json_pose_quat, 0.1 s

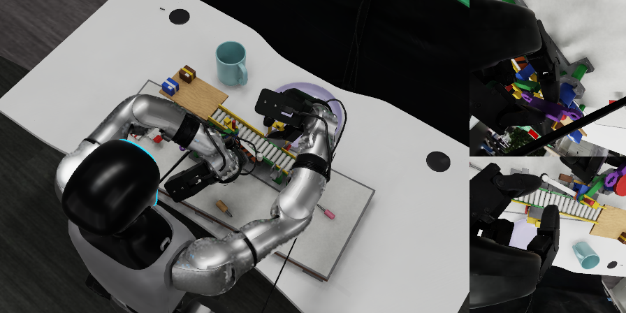R 368 -47 239, -49 41 -77, 72 68 -10, 24, tips -9 68 131, -8 101 128, -48 45 62. L 296 85 184, 50 87 -1, -5 4 100, 14, tips 6 -79 129, 8 -96 128, -40 -46 63. Camera -286 -384 1383, 42 27 -86, 55 -84 0
{"right": {"position": [0.368, -0.047, 0.239], "rotation": [0.328, -0.388, -0.857, -0.089], "gripper": 0.024, "thumb": [-0.009, 0.068, 0.131], "index": [-0.008, 0.101, 0.128], "middle": [-0.048, 0.045, 0.062]}, "left": {"position": [0.296, 0.085, 0.184], "rotation": [0.204, 0.160, 0.693, 0.673], "gripper": 0.014, "thumb": [0.006, -0.079, 0.129], "index": [0.008, -0.096, 0.128], "middle": [-0.040, -0.046, 0.063]}}

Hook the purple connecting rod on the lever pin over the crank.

{"right": {"position": [0.368, -0.047, 0.240], "gripper": 0.022, "index": [-0.007, 0.101, 0.128]}, "left": {"position": [0.296, 0.084, 0.181], "rotation": [0.205, 0.161, 0.693, 0.672], "gripper": 0.000, "thumb": [0.006, -0.078, 0.129], "index": [0.008, -0.097, 0.128]}}
